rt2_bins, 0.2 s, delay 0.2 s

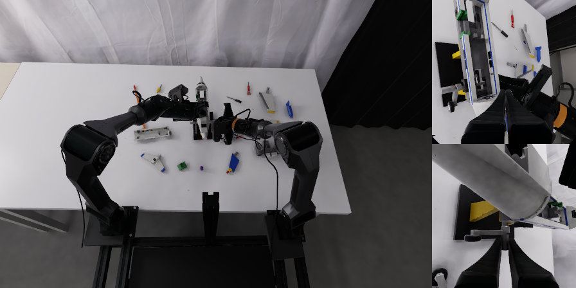R 391 -42 79, 54 57 -61, 71 7 70, 10. L 370 15 164, 41 -62 -67, -7 -75 66, 0. Camera -191 -29 918, 49 -1 -87, 2 -100 2

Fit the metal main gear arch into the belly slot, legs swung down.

0 128 128 127 128 128 128 255 128 128 128 128 128 128 255
